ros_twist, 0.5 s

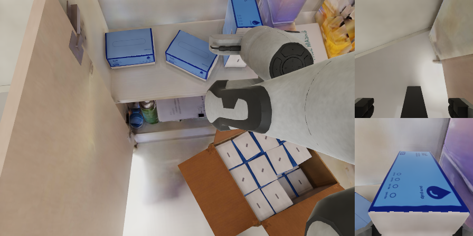R 595 -194 603, 64 17 -75, 26 -97 0, 60. L 324 387 747, -1 0 -100, -1 -100 0, 78. Camera 187 -116 1190, 27 7 -96, 24 -97 0

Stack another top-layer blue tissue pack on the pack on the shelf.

right_twist: {linear: {x: -0.003, y: -0.001, z: -0.029}, angular: {x: 0.00, y: 0.03, z: 0.00}}
right_gripper: {position: 0.056}
left_twist: {linear: {x: 0.000, y: 0.000, z: 0.000}, angular: {x: 0.00, y: 0.00, z: 0.00}}
left_gripper: {position: 0.078}
